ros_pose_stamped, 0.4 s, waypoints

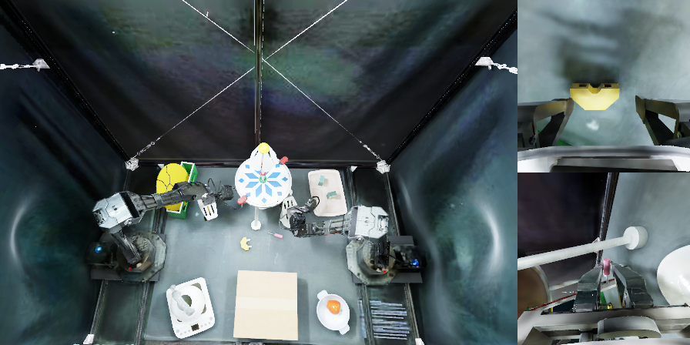R 263 -97 73, 88 29 -38, -34 -18 -92, 12. L 192 210 33, -1 0 -100, -92 -39 1, 66. Camera -204 -2 1250, 43 0 -90, 1 -100 1
right_pose: {position: {x: 0.2635, y: -0.0971, z: 0.0730}, orientation: {x: -0.689, y: 0.463, z: -0.342, w: 0.441}}
right_gripper: {position: 0.0120}
left_pose: {position: {x: 0.1924, y: 0.2102, z: 0.0328}, orientation: {x: 0.833, y: -0.553, z: -0.006, w: 0.002}}
left_gripper: {position: 0.0658}

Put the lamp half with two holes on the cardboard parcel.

right_pose: {position: {x: 0.2677, y: -0.0959, z: 0.0719}, orientation: {x: -0.688, y: 0.464, z: -0.341, w: 0.441}}
right_gripper: {position: 0.0000}
left_pose: {position: {x: 0.1938, y: 0.2102, z: 0.0311}, orientation: {x: 0.833, y: -0.554, z: -0.006, w: 0.001}}
left_gripper: {position: 0.0667}
